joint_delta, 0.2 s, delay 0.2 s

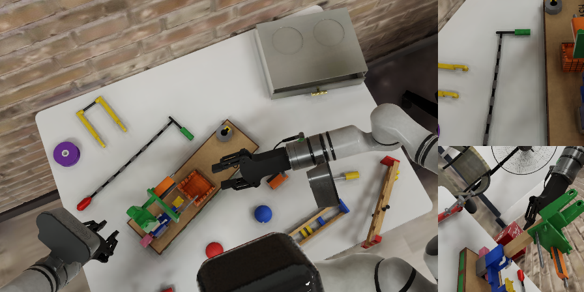R joints 10 85 -128 -79 -38 -53 12, 273 -49 158, 18 94 -30, 62 13 77, 43. L joints 2 -95 83 126 118 94 -139, 264 209 138, 31 -39 -87, -88 -47 -11, 25. Camera 116 27 990, 25 -11 -96, -39 -92 0

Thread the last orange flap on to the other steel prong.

R734309364464446485852501 L500500500500500500500499
